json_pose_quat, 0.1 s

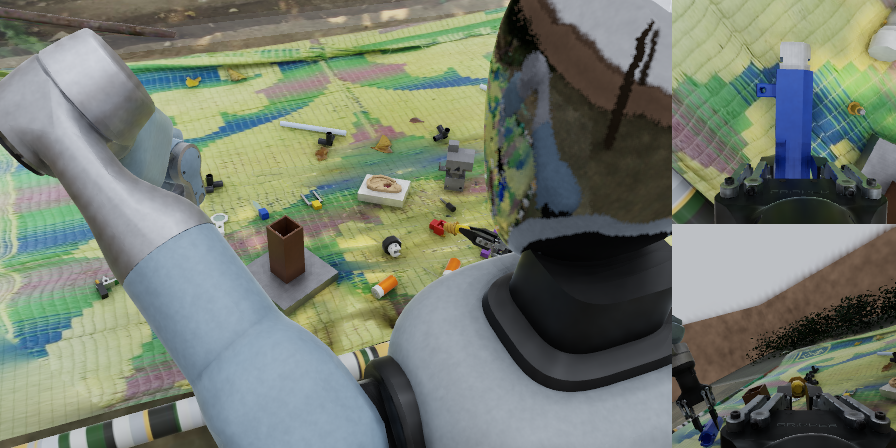R 423 -182 184, 81 59 3, 55 -74 -39, 15. L 525 245 68, -4 -10 -99, 76 -65 4, 36. Camera -243 272 883, 71 -24 -66, -32 -95 0
{"right": {"position": [0.423, -0.182, 0.184], "rotation": [0.352, -0.692, -0.081, -0.624], "gripper": 0.015}, "left": {"position": [0.525, 0.245, 0.068], "rotation": [0.040, 0.908, 0.415, -0.038], "gripper": 0.036}}

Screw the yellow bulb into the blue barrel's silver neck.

{"right": {"position": [0.427, -0.178, 0.190], "rotation": [0.303, -0.681, -0.138, -0.652], "gripper": 0.000}, "left": {"position": [0.534, 0.242, 0.084], "rotation": [0.072, 0.889, 0.449, -0.061], "gripper": 0.000}}
